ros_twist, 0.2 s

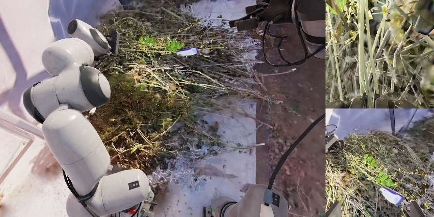R 632 -106 542, 48 70 -53, 82 -57 0, 89. L 752 511 211, 49 -13 -86, -87 0 -50, 11. Camera 70 -1 923, 41 19 -89, 21 -97 -11

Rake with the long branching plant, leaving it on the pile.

right_twist: {linear: {x: 0.000, y: 0.000, z: 0.000}, angular: {x: 0.00, y: 0.00, z: 0.00}}
right_gripper: {position: 0.089}
left_twist: {linear: {x: -0.005, y: 0.000, z: 0.000}, angular: {x: 0.00, y: 0.00, z: 0.00}}
left_gripper: {position: 0.000}
